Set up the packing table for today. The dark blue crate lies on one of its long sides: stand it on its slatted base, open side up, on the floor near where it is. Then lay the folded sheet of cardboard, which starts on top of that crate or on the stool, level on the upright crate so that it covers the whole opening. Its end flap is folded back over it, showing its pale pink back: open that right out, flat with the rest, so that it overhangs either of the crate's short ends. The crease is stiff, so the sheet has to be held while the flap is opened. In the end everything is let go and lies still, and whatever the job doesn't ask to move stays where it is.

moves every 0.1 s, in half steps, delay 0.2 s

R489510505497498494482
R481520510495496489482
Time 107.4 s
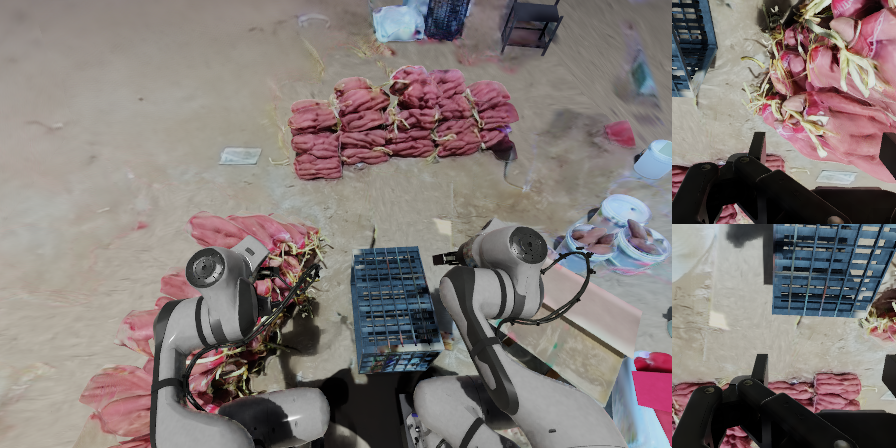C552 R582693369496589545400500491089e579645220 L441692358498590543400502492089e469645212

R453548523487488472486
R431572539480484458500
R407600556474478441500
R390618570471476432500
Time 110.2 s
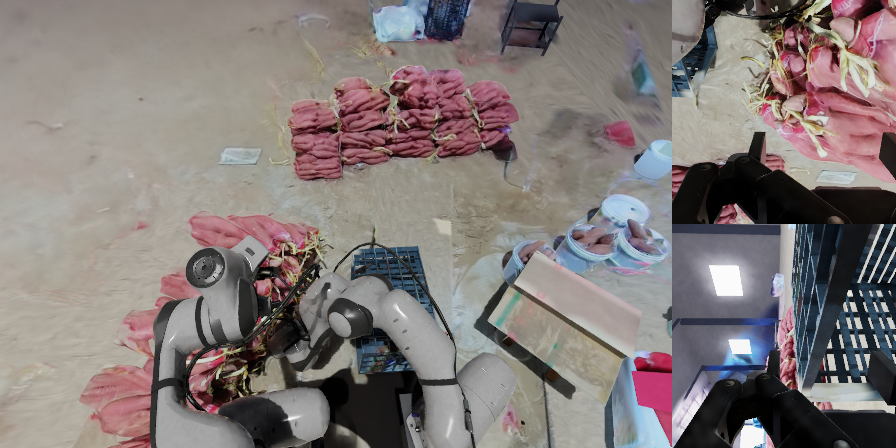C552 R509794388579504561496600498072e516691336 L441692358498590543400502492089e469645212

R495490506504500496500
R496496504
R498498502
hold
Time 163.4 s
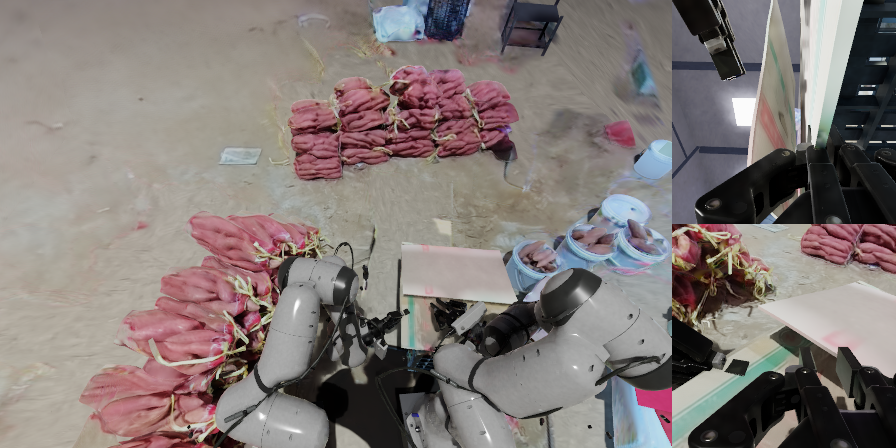C552 R590774374450538577582492557021e618634300 L568797373591495542505600501009e486682349

R483602542502504502500 L502504498
R479598562 L500504498
R477592578 L500504498
R479574580 L500504498
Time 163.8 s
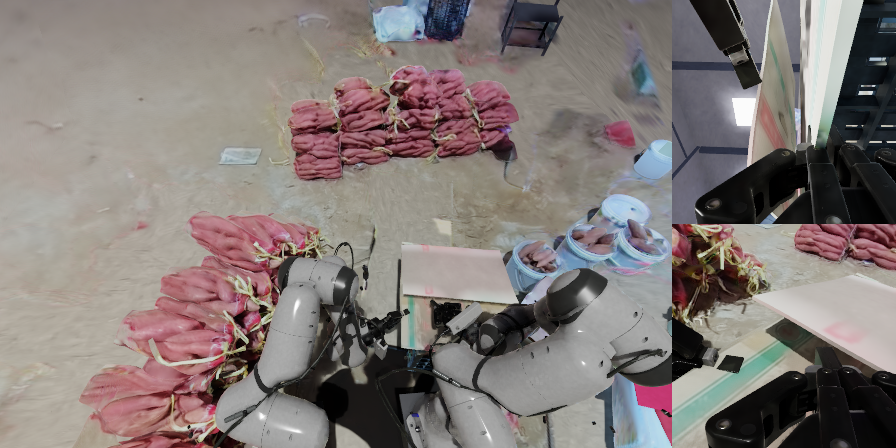C552 R589779376452538579583492555000e623638302 L568797373591495542505600501009e486682349

R480558574 L500504498
R486544557 L500504498
R487536545 L503504494
R489522541 L503502490
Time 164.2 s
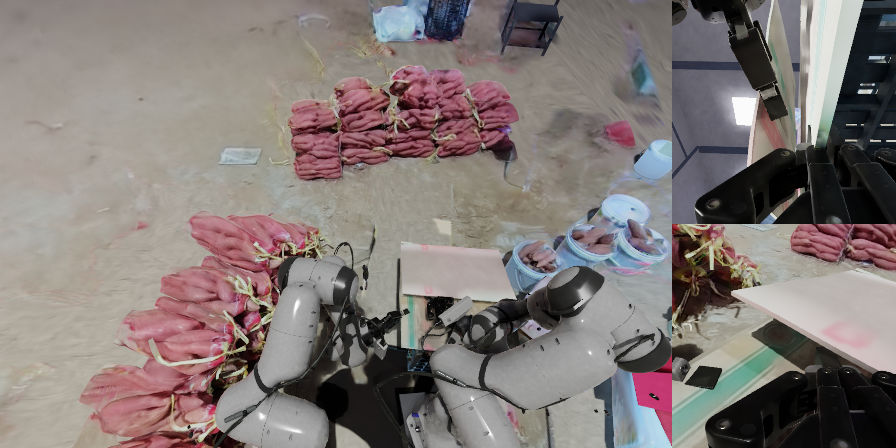C552 R586786386452536580584493554000e631648309 L568797374591495542504600502009e486682349

R489510545 L503502490
R492476555 L503502490
R493442566 L503502488
R498404578 L502502486
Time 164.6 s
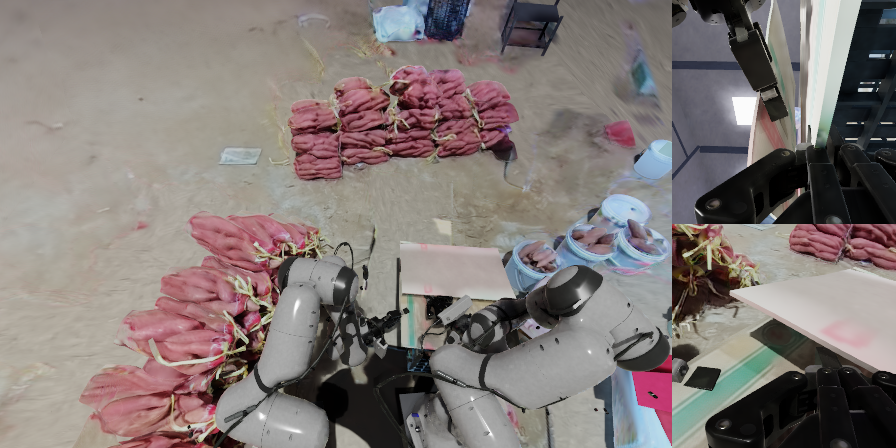C552 R586786388453537580584492553000e630648310 L568798375591495542504600502009e486682349

R503374587498498498500 L500502484
R509358598 L496502481
R514350608496502496500 L494502477
R521354623496504498500 L493502473
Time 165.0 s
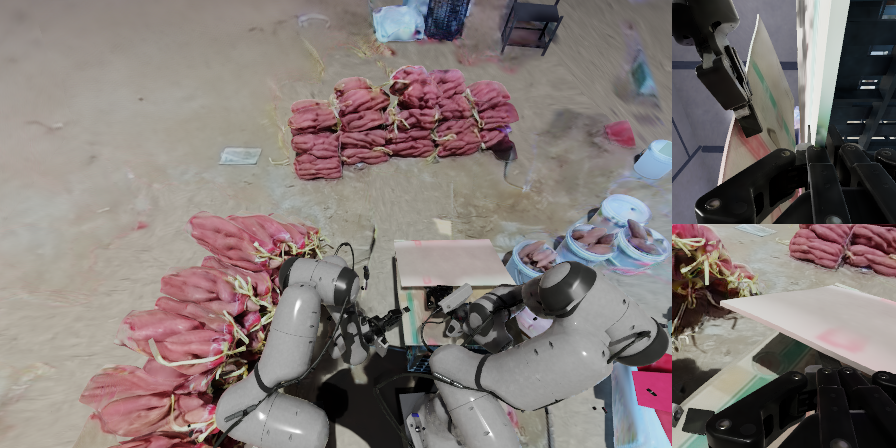C552 R585776395451537579584494554000e622640309 L569797376590495542504600503009e487683348

R525356638496506498500 L493504473
R531368654496508500500 L491504473
R538382665496510500500 L491504473
R543402674496512502500 L491506471
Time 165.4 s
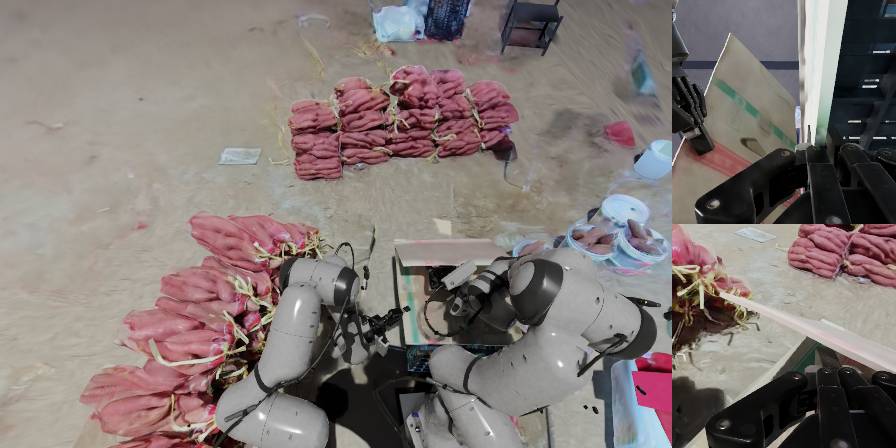C552 R585760405451539578583494555000e604628306 L570797377590495542505600503009e487683348

R543420676496510502500 L491506473
R543444674494510503500 L491504473
R543464676494508503500 L491504475
R547488682493510505500 L491504475
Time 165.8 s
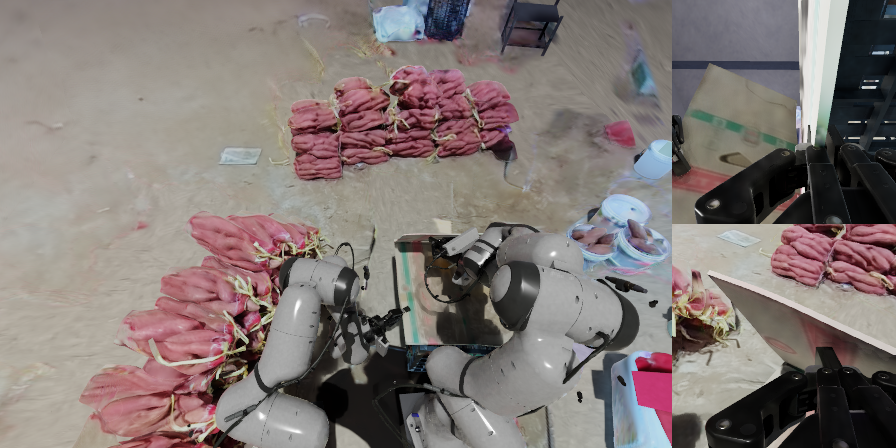C552 R589742428455543579585494552000e596626307 L570797376590495542505600503009e487683348

R550508687493510505500 L491504475
R556534687491510505500 L491504475
R558556687489512505500 L491504475
R559586681489512505500 L491504475
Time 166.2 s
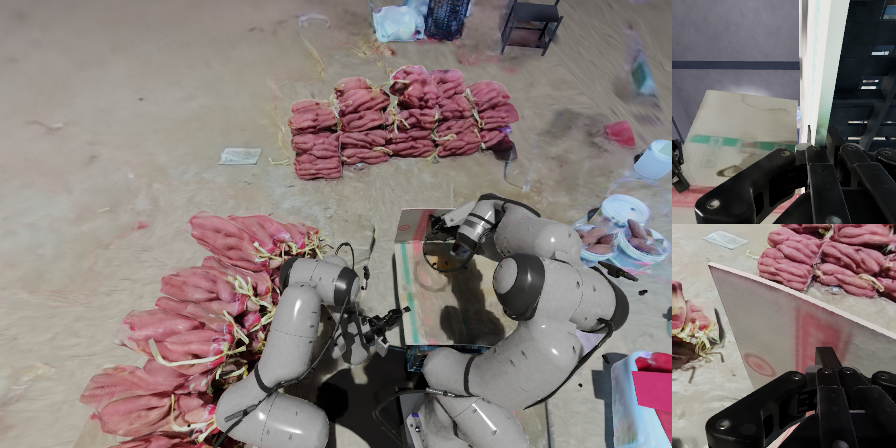C552 R591736446457545578586495550000e600630314 L570797376590495542505600503009e487683348

R555610675490514503500 L491504475
R553636663490514501500 L491504475
R550656652488512499500 L491504475
R544674636488512499500 L491504475
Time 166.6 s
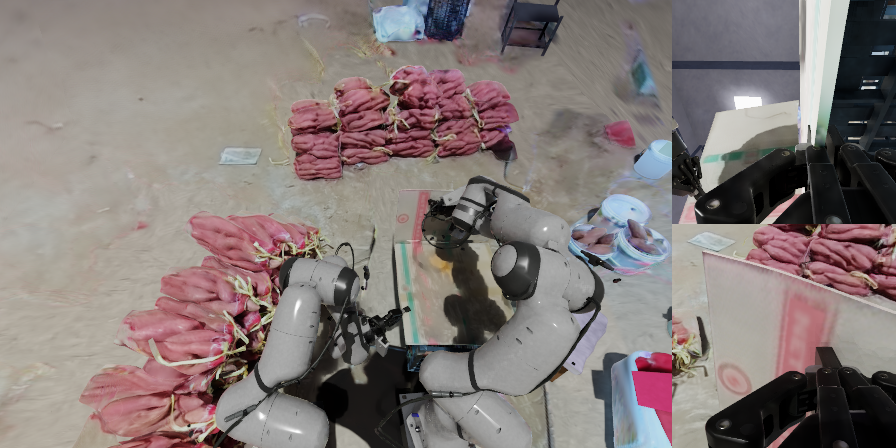C552 R595739471459547578588500547000e607644330 L570797376590495542505600503009e487683348

R539688623488512497500 L491504475
R535702602490510497500 L491504475
R531710588490510495500 L491504475
R527714563491508493500 L491504475
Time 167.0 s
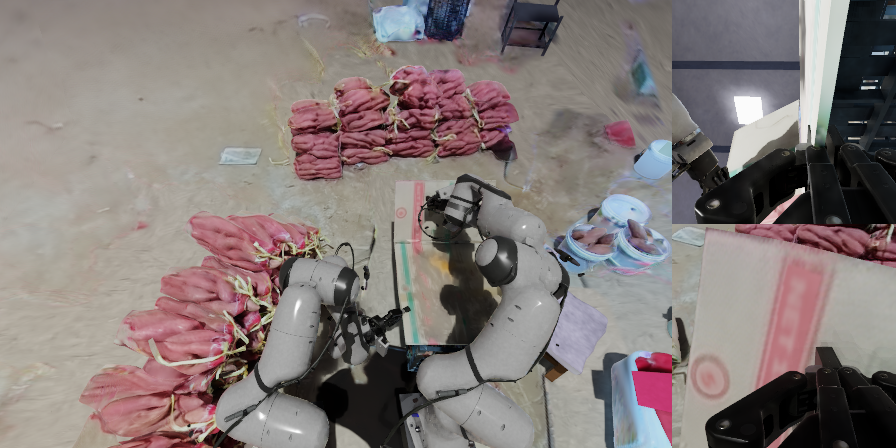C552 R599754488461549578590504543000e608662344 L570797376590495542504600503009e487683348

R523714545491508493500 L493504475
R517700524491506491500 L493504475
R515688510493504491500 L493502475
R512664497493502489500 L492502477
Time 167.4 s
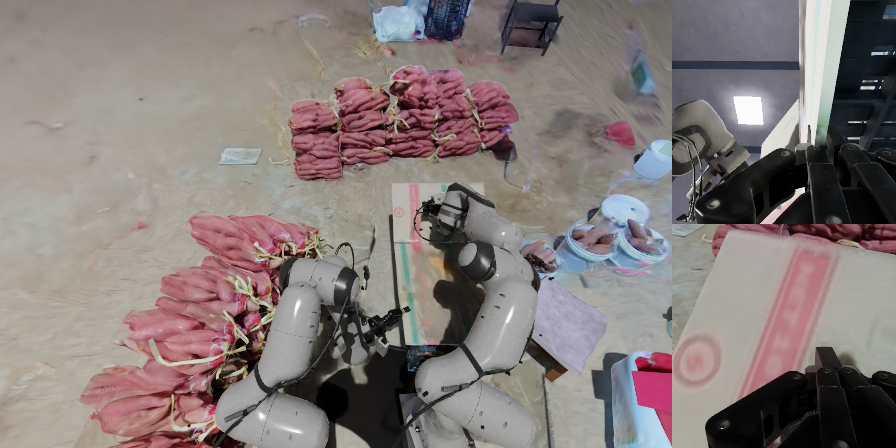C552 R601775497462550578591506540000e605681354 L569797376590495542504600503009e487683348

R511648487493500489500 L494502477
R510626483493500487500 L494502477
R508608481493498487500 L494502477
R506592481493498487500 L494502477
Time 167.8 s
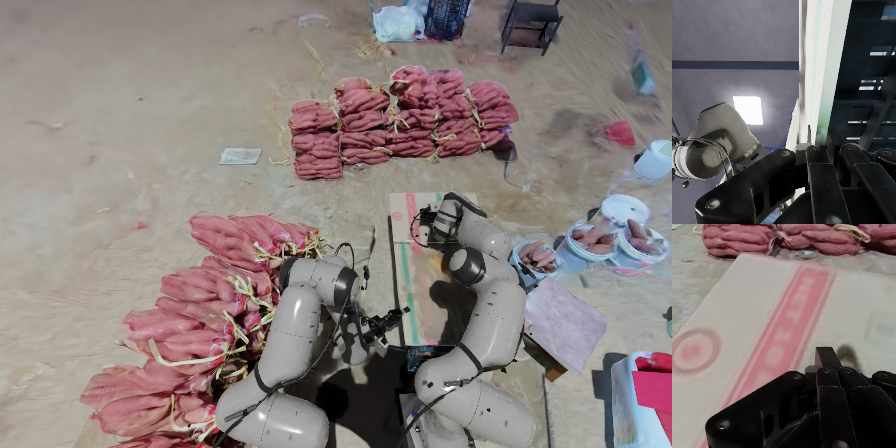C552 R601788499463550578592508538000e604693356 L569798376590495542504600503009e487683348

R506582481493498487500 L494502477
R506578481493498487500 L494502477
R506576481493498487500 L494502477
R506576481493498487500 L494502477
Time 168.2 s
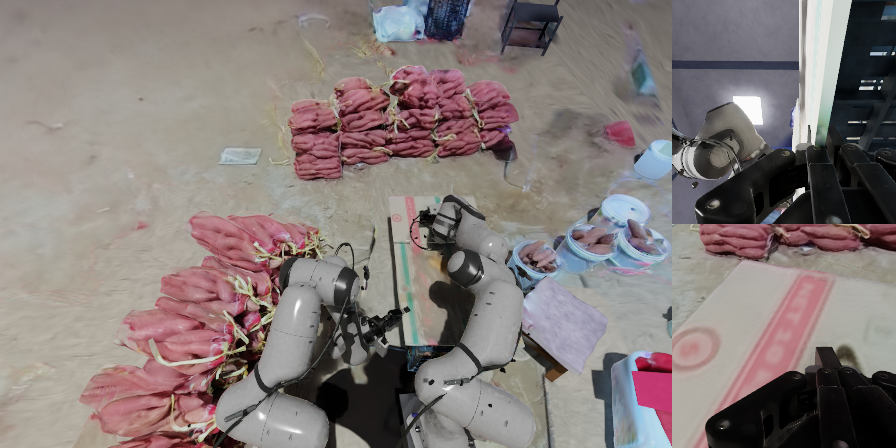C552 R602792499464550579592508537000e604697357 L569798376590495542504600503009e487683348

R506576481493498487500 L494502477
R506572483493498489500 L494502477
R506564483493498489500 L494500477
R506558483495496491500 L494500477
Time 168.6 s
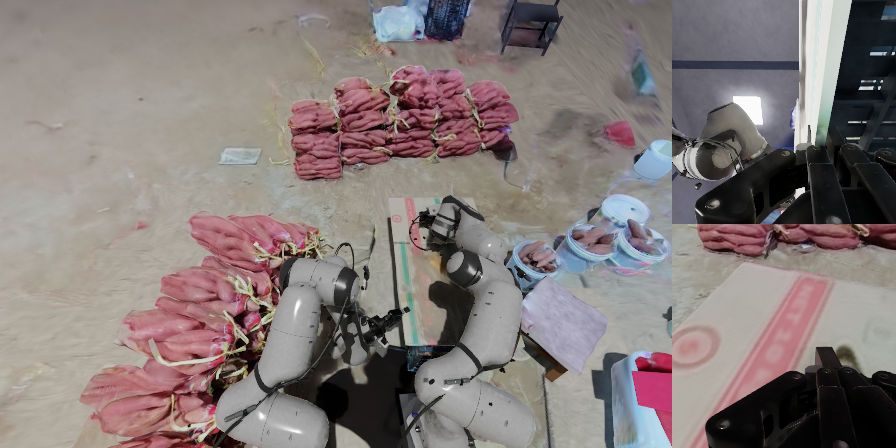C552 R602793499465551579593507537000e603698357 L569798376590495542504600503009e487683348

R506556483495496491500 L494500477
R506556483495496491500 L494500477
R504528480495498491500 L494500477
R505500476495498491500 L494500477
R502452460493498491500 L494500477
R498406443493498493500 L494500477
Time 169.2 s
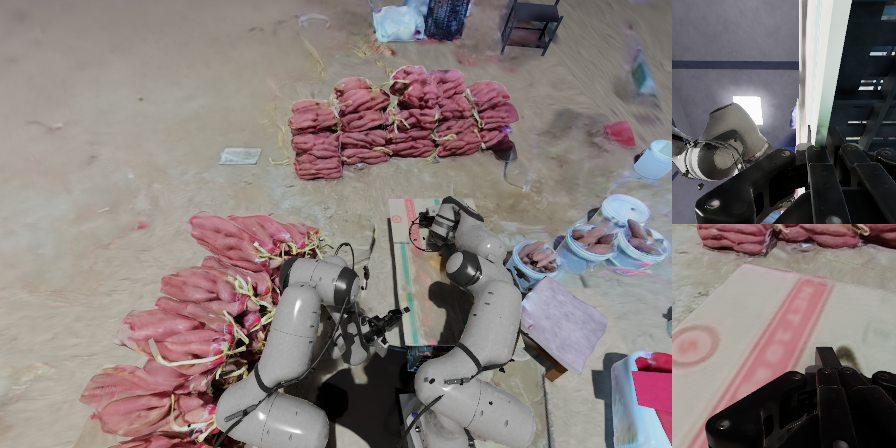C552 R602794498465551579593506537000e603698357 L569798376590495542504600503009e487683348

R489372418494496495500 L496496481
R483360396494494497500 L493490487498500500492
R479380383494494497500 L492480497
R479406377492492497500 L489470507
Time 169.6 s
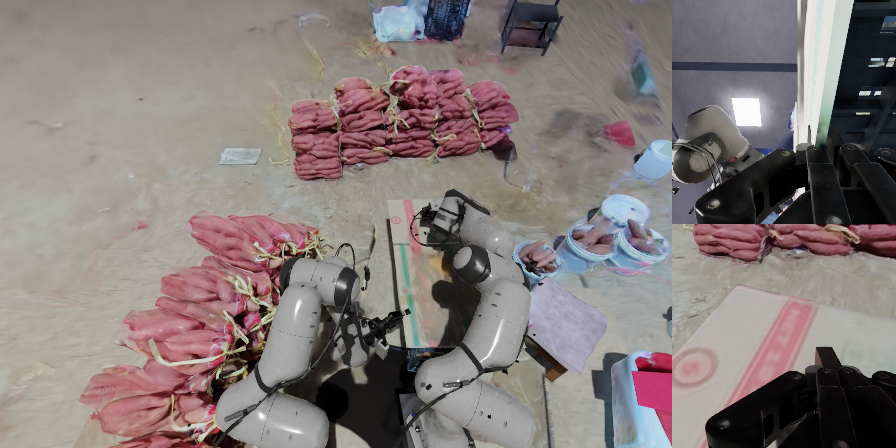C552 R603781496467551579593504536000e606686354 L570798373591495542504600502008e487683348

R479444393492494497500 L491462505502500498492
R479472411492494497500 L492454503502502498492
R481494436492494497500 L494460495502504498492
R485508454494496497500 L497466492502506498492
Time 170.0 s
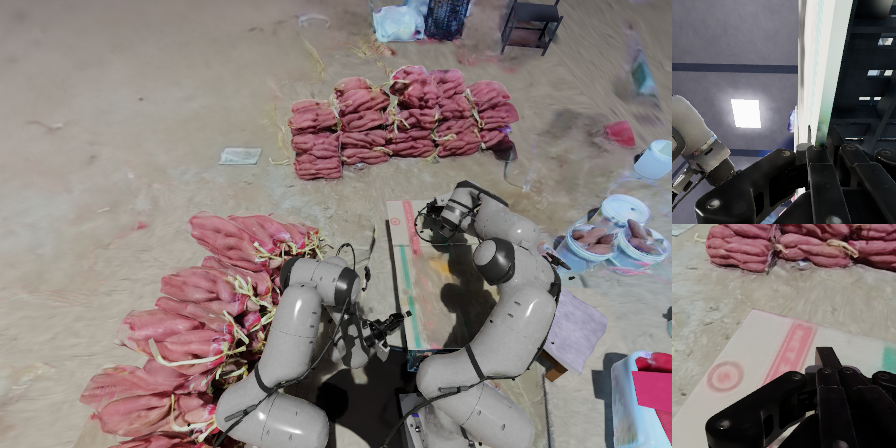C552 R602764487467551579593504536000e610668347 L570798372591496541504600501008e487682348

R487512468 L496478498
R491512475 L498488504502504500492
R494512479 L495494508
R496510481 L495500510
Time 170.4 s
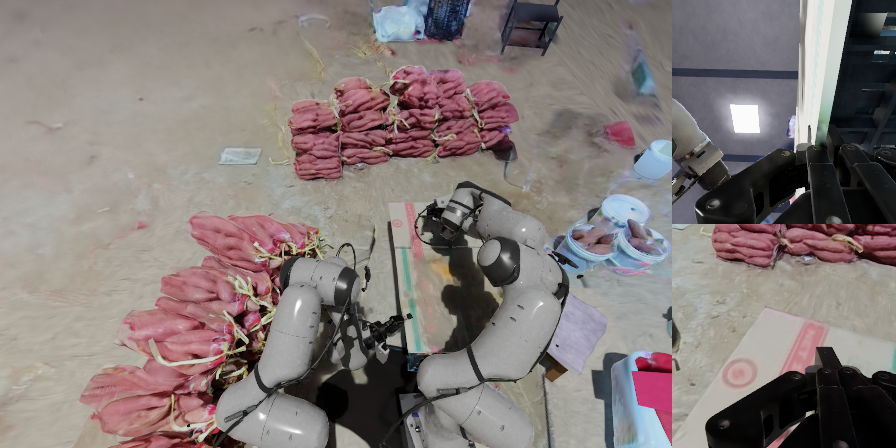C552 R601763481466553578593504537000e610662344 L570797369592496539504600501008e487682348

R498506486 L495502510
R497502492 L497504510
R498498496 L497504510
L497504512
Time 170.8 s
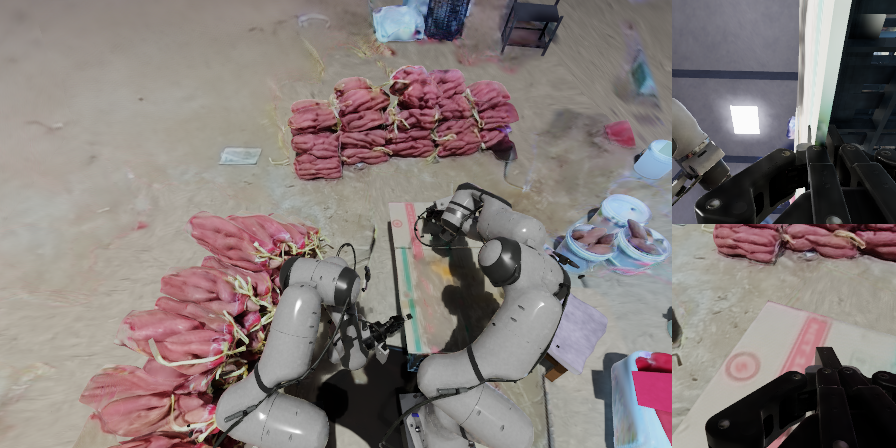C552 R600764479466554577593504538000e610662343 L570797368592496538504600501008e487682348

L497502512
L497502512
L497502512
L499502512
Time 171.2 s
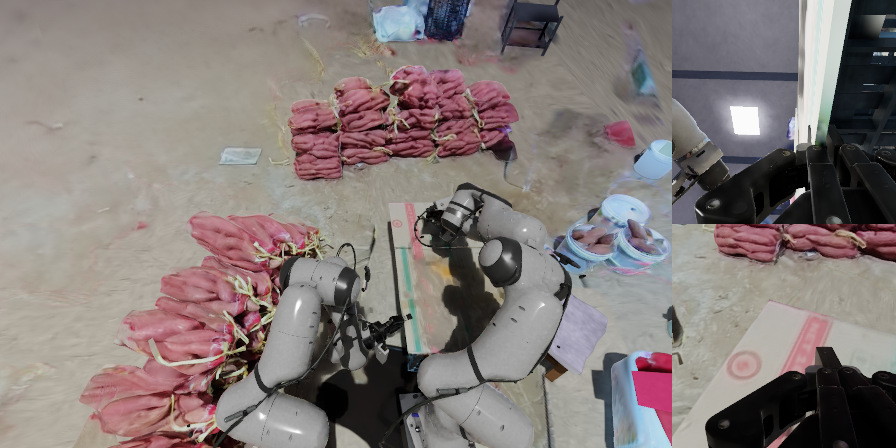C552 R600764479466554577592504538000e610661343 L570797368592496538504600501008e487682348

L499502512
L499502512
L499502512
L499502512
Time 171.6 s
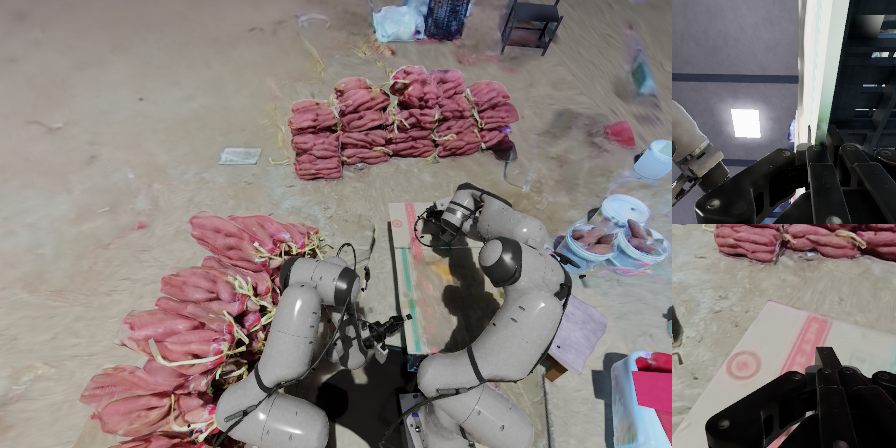C552 R600764479466554577592504538000e610661343 L570797368593496537504600501008e487682348

L499502512498498500536
L497502512498498500536
L497502512498498500535
L496502504496498502525
L496500496496498502515
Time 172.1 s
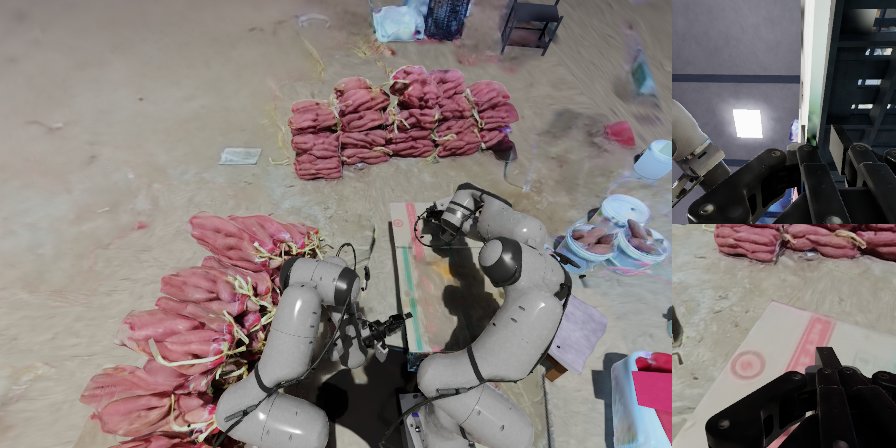C552 R600764479466554577592504538000e610661343 L570797370593495537504600503024e487682348

L499498494496500502505
L491496493
L485496492
L463496488
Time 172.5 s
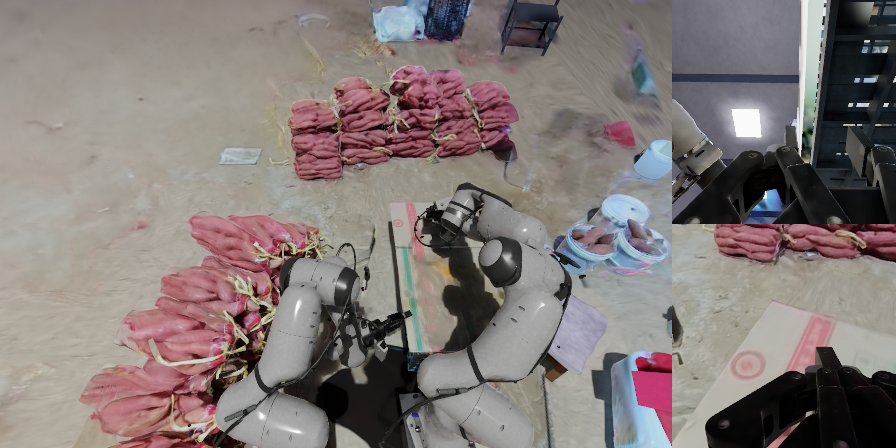C552 R600764479466554577592504538000e610661343 L570798370593496537504600502045e487683348

L445494486
L426488482
L414476481
L417462485501498494500
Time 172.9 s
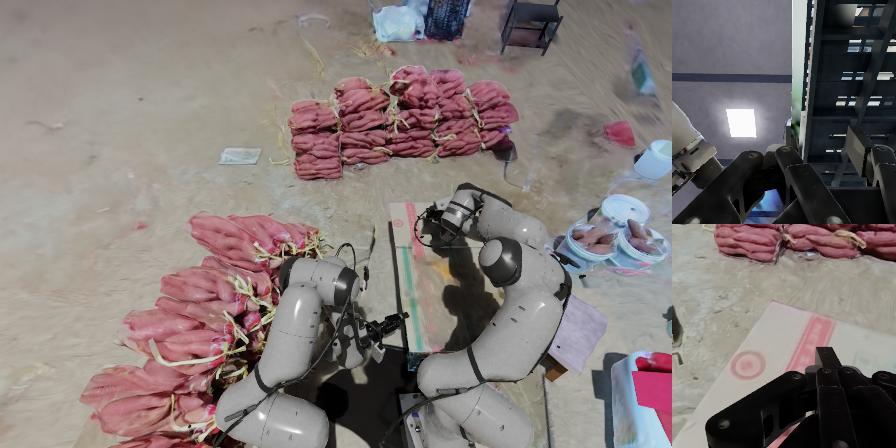C552 R600764479466554577592504538000e610661343 L566800369593498537502600500045e486683349

L427450490503498494500
L449446492503498494500
L466444494
L483450494
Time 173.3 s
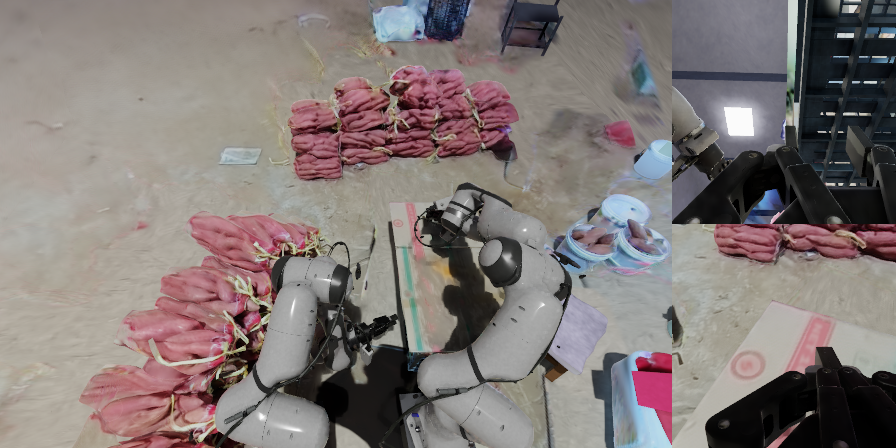C552 R600764479466554577592504538000e610661343 L556800368593498538502600499045e482682350

L491456493
L493462493
L493466493
L490472495
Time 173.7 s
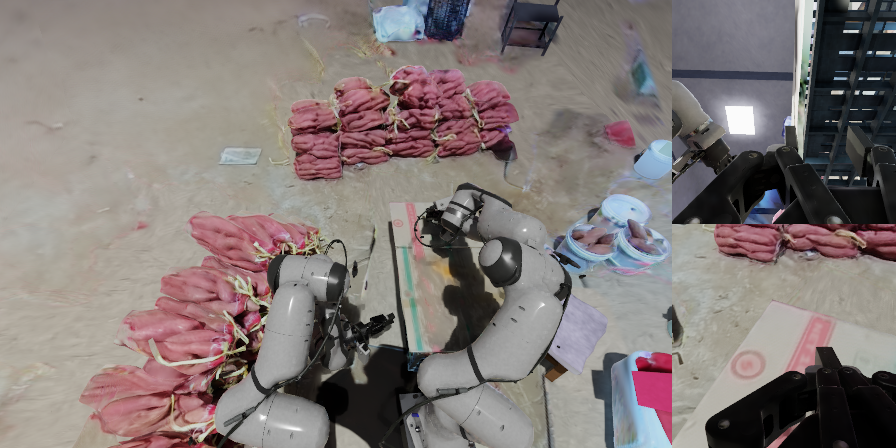C552 R600764479466554577592504538000e610661343 L553798368593498538503600499045e480680350

L492482497
L494490499
L496496502
hold
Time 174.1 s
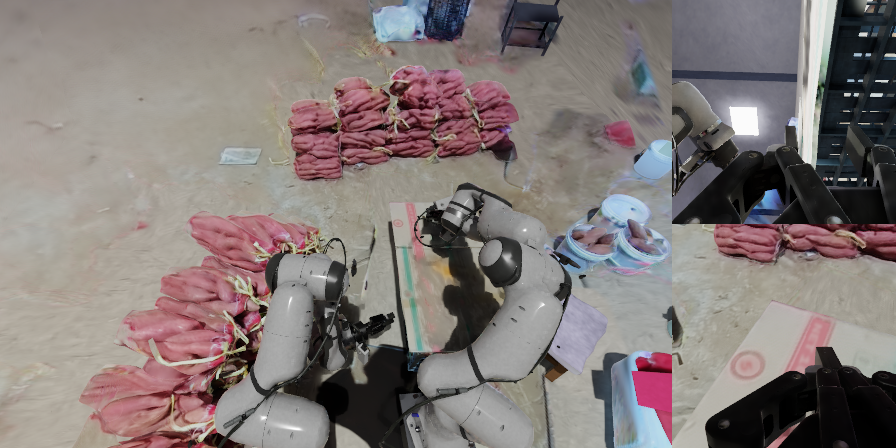C552 R600764479466554577592504538000e610661343 L553794367593496538504600500045e479677349

L502504500
L502504500
L502504500
L502504500
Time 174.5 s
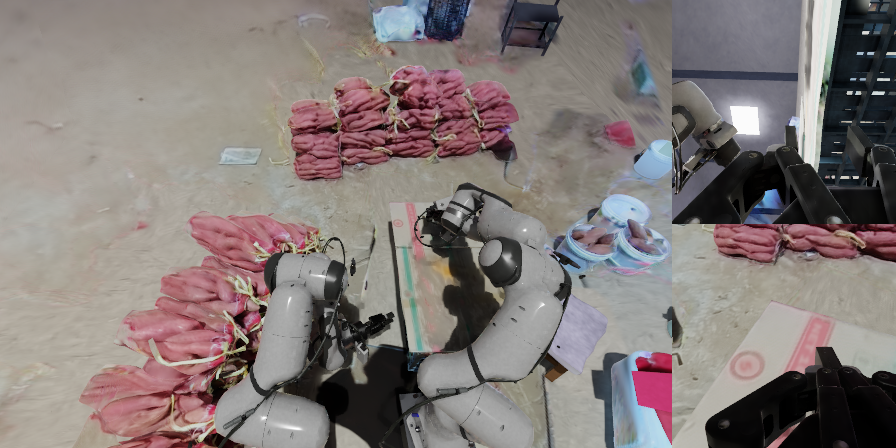C552 R600764479466554577592504538000e610661343 L552793367593496538504600500045e479677349

L502504500
L502504500
L502504500
L502504500
L502504500
L502504500
L502504500
L502504500
L502504500
L502504500
L502504500
L502504500
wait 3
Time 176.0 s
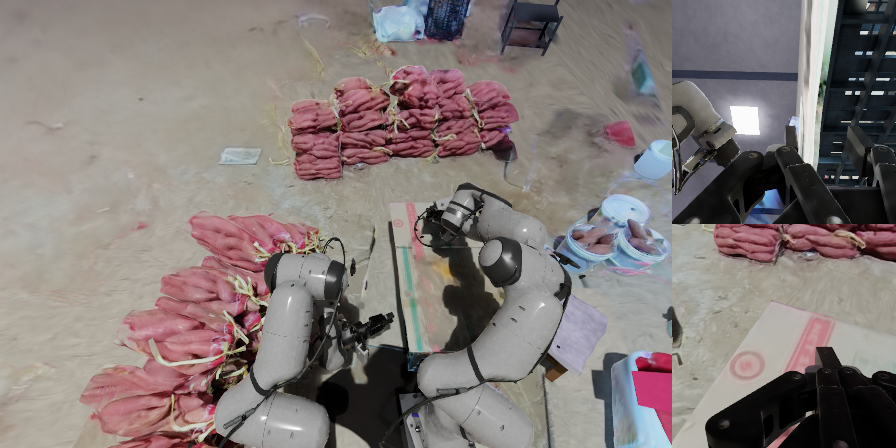C552 R600764479466554577592504538000e610661343 L552794367592496538504600500045e479677349

hold
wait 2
R498500500500498500540
R498500500500498500540
R498500500500498500540
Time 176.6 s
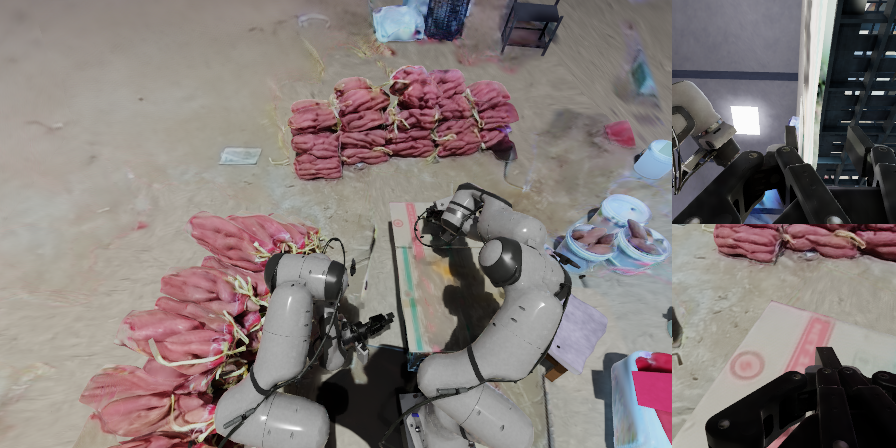C552 R600764479466554577592504538002e610661343 L552794367592496538504600501045e479677349

R498500500500498500530
R500500500500500500521
R500500500500500500511
hold
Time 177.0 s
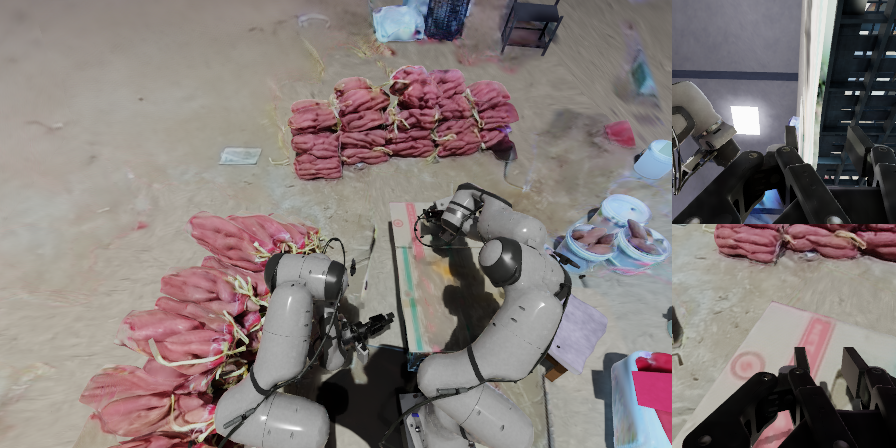C552 R600764479466554577592504538034e610661343 L552794367592496538504600501045e479677349

hold
hold
hold
hold
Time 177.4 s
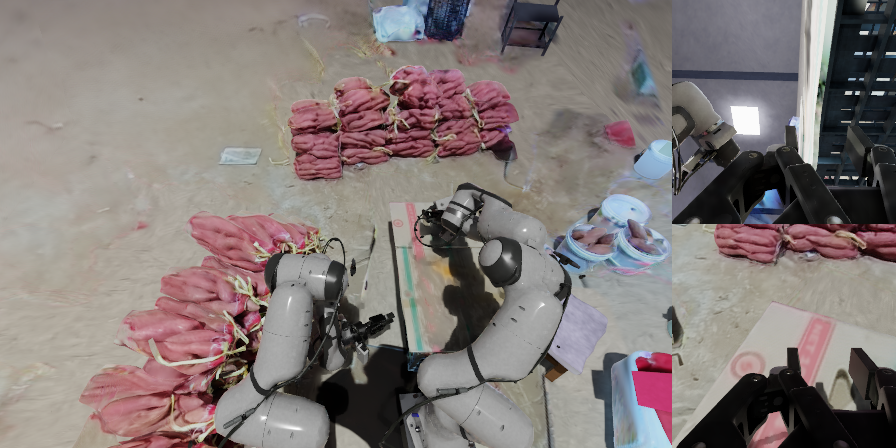C552 R600764479466554577592504538045e610661343 L552794367592496538504600501045e479677349

hold
hold
hold
hold
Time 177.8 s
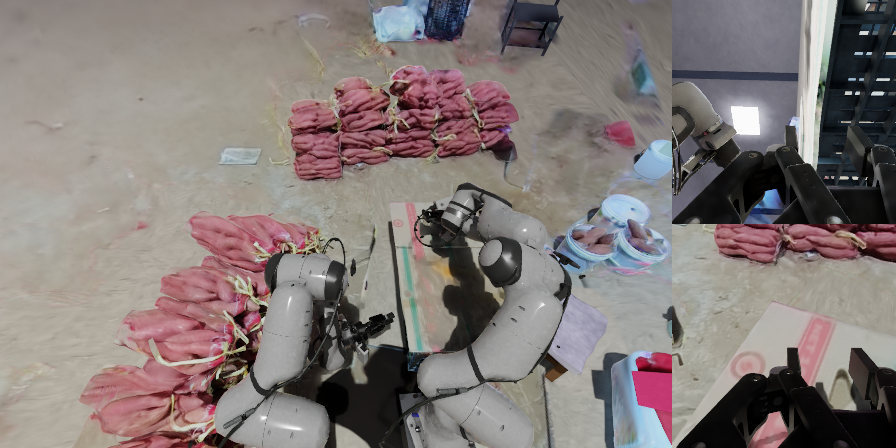C552 R600764479466554577592504538045e610661343 L552794367593496538504600501045e479677349

hold
hold
hold
hold
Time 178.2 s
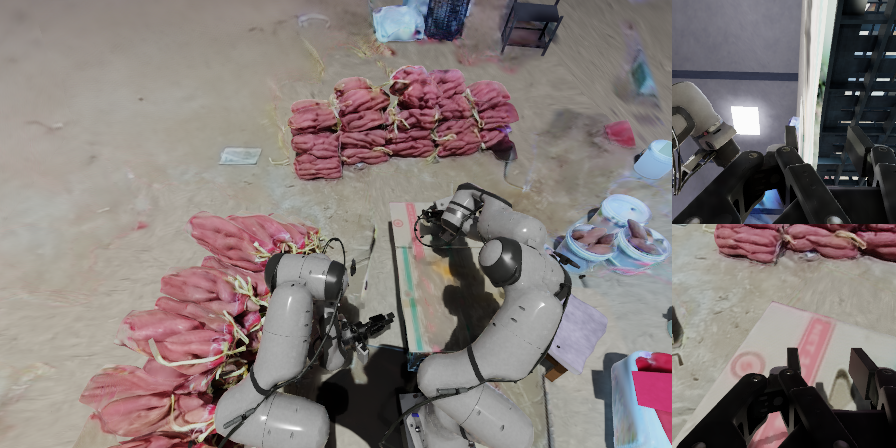C552 R600764479466554577592504538045e610661343 L552794367593496538504600501045e479677349

hold
hold
hold
hold
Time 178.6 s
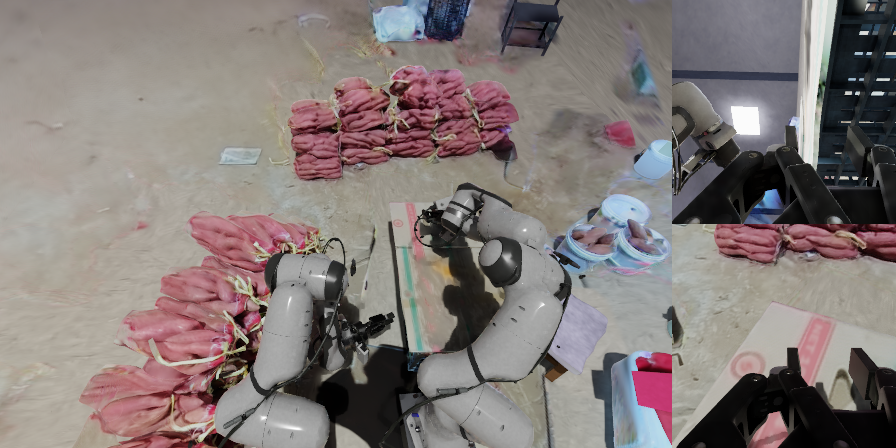C552 R600764479466554577592504538045e610661343 L552794367593496538504600501045e479677349

done
